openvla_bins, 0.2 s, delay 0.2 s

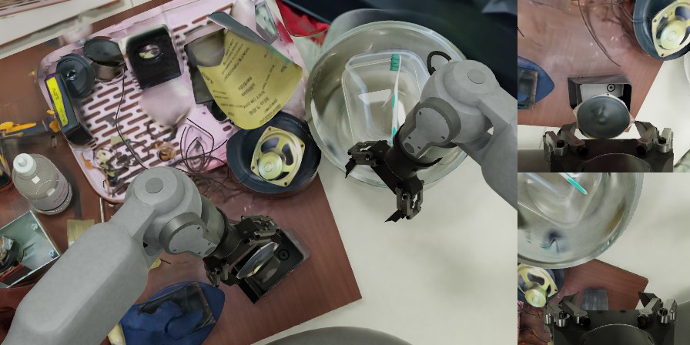R 165 38 1236, -26 42 87, 65 74 -16, 88. L 2 138 1252, 40 33 85, 73 -68 -8, 84. Camera 1365, 0 -27 -96

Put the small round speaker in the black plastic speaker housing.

128 128 128 128 128 128 232 129 129 129 128 128 128 158
